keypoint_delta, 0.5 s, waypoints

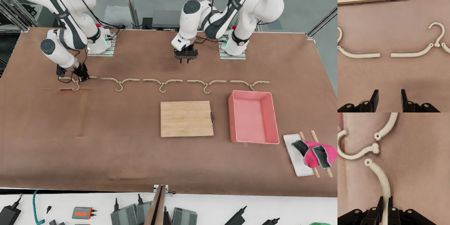R -562 891 560, -2 99 15, -3 -15 99, 11. L 104 781 610, 0 100 0, -100 0 5, 41. Camera 932, 0 95 32, 100 0 0

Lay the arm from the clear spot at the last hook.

R492514505504499512505502489 L499500500497500501506500499
